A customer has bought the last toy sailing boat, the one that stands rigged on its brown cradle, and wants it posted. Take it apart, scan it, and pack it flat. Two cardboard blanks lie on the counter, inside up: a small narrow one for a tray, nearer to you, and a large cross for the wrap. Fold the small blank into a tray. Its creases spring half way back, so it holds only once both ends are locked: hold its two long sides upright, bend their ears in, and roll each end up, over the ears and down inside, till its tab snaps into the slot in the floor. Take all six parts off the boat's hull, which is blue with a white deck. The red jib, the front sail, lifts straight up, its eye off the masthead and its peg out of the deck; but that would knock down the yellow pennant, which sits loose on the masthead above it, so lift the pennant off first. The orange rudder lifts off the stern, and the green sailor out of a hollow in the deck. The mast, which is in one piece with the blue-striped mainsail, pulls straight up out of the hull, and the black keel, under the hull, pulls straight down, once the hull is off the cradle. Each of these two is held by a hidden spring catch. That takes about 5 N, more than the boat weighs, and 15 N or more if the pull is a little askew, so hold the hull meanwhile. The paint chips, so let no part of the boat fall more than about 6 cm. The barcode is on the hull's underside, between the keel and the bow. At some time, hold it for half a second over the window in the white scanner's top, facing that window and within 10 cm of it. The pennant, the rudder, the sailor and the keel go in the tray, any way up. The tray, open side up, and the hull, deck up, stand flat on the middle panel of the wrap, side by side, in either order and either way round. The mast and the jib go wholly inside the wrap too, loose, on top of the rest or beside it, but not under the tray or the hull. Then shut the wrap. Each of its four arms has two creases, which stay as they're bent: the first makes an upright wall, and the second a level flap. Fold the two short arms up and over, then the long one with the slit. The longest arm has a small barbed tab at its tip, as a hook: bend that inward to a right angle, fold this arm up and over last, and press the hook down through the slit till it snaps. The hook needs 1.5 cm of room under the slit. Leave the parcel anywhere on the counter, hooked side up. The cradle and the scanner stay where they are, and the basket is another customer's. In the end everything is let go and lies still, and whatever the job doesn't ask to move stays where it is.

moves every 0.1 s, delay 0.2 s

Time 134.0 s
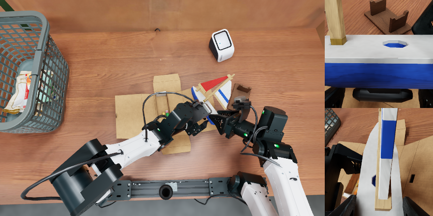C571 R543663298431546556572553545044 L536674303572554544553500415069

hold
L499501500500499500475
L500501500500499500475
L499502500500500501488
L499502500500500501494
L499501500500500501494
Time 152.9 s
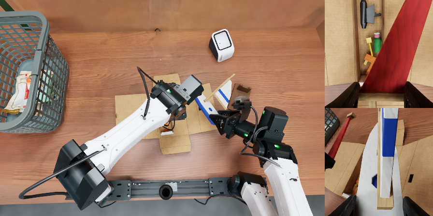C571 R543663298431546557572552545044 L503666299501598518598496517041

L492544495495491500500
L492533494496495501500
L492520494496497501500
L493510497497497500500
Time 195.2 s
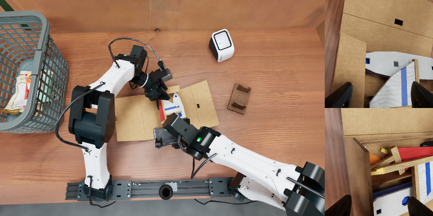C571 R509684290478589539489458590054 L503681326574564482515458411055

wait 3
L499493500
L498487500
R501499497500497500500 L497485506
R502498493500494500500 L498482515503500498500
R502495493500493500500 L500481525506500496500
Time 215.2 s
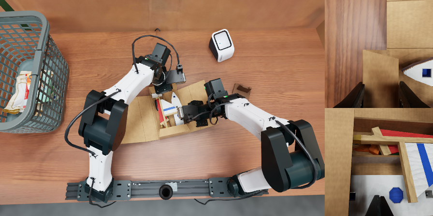C571 R517689301433574497482487598000 L504688339536592514520507402031

R506508501501501494500 L512494485497504495500
R506508501501501494500 L512494485497504495500
R506508500500501494500 L512495486497503495500
R506508501500501494500 L511496490497503496500
R506508501501501494500 L509498495498503496500
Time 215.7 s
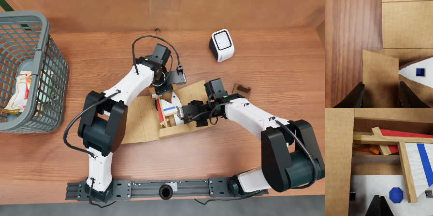C571 R517689301433574497482487598000 L505687337536592513520506402031

R506508501501501494500 L509498497499503496500
R506508500500501494500 L508498497499503497500
R506508501501501494500 L507498497499503497500
R506508501501501494500 L507498498500502497500
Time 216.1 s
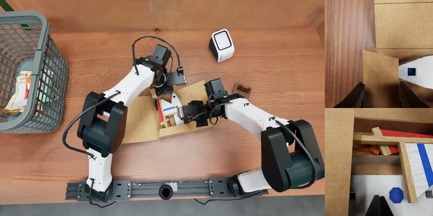C571 R517689301433574497482487598000 L505687335537592511520504402031

R506508501500501494500 L506498499500502498500
R506508501500501494500 L505499499
R506508501501501494500 L505499499
R506508501501501494500 L504499500
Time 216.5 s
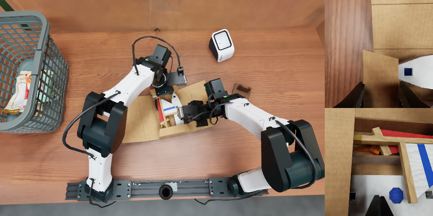C571 R517689301433574498482487598000 L506687335538592510519503402031

R506508500500501494500 L503499501
R506508500500501494500 L502499502
R505508500501500494500 L500499503
R505508500501500494500 L500500503
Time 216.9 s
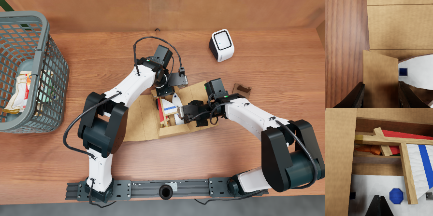C571 R518689301433574498482487598000 L507687334539592509517503402031

R505508500500501494500 L500500503
R505508500500501494500 L500499503
R505508500500501494500 L500499503
R505508500501500494500 L500500503
R505508500501500494500 L500499503
R505508500500501494500 L500499503
R504503501501501495500 L500499502501499499521
R502497502501500496500 L499500502501499499521
R500492504502500497500 L495501504501498502512
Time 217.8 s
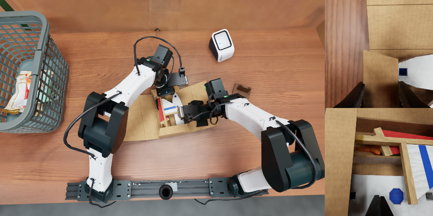C571 R518689301433574498483487598000 L508687333540591508516502401035

R498486506503500498500 L485504509503496505500
R499478508503500499500 L485504509503496506500
R500470509503499500500 L486505508502496506500
R505460513505499501500 L487497507502497506500
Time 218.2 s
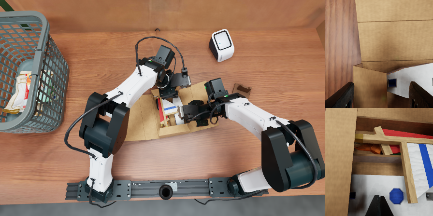C571 R518689301435576497483489598000 L511686332544589506514499401051

R508450520508499504500 L489490506502497505500
R517443526510500506500 L491482505502498503500
R525441528511500506500 L492476505502498502500
R523447529509506507500 L488468501504499500500
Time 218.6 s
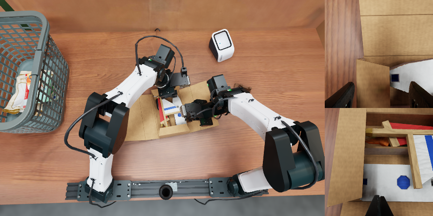C571 R523685299439579491483497598000 L510685332541591506515500401051

R518453530506511508500 L484462498505499497500
R510460526501516508500 L481465483508500491500
R506463525498519509500 L480474466509501486500
R502467523495522509500 L481485454508503483500
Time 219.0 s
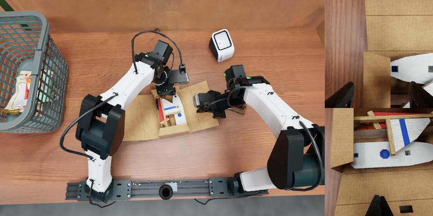C571 R533677306439579496491498600000 L507679332542590509517501402051

R501469522494523509500 L484490449506505482500
R501470525490530510500 L485492448506505481500
R503470530486536510500 L486492448507506480500
R505469534483542511500 L487493449507506480500
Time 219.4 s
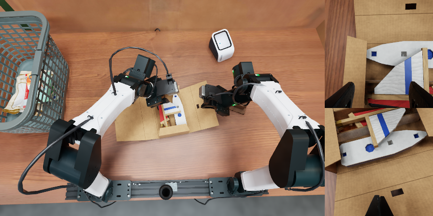C571 R537675309438578502512508599000 L500674321557580518519509402051

R506469535481545511500 L487495450506506481500
R507471534480546511500 L491506460504505485500
R508472534479547511500 L495516471502505490500
R507475531482541509500 L499524482500504494500
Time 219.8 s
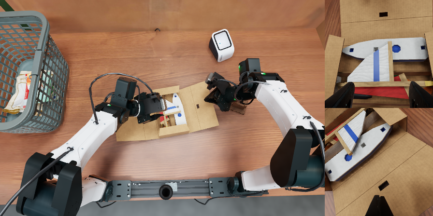C571 R540673316438577512548526584000 L496673307572565524519514403051

R506477528485535508500 L499527488499503497500
R505480525488530507500 L498523491498502499500
R506481525490528507500 L497517490497502501500
R506485525491527506500 L497509492
